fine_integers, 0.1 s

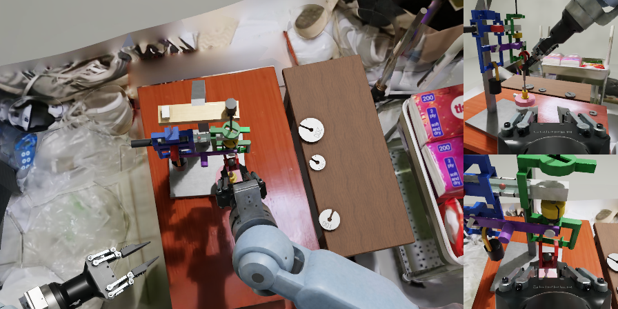R 446 -39 171, 70 7 -71, 10 -99 1, 26. L 303 138 164, 40 -88 -26, -91 -41 0, 32. Camera 108 6 1352, 30 -4 -95, -13 -99 0
44615,-3913,17130,-28650,-1531,-11903,2578,30350,13794,16351,17383,-11279,13404,3150

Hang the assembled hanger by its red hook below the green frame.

45099,-4022,17243,-28751,-1167,-11973,0,30321,13797,16345,17384,-11282,13403,3150
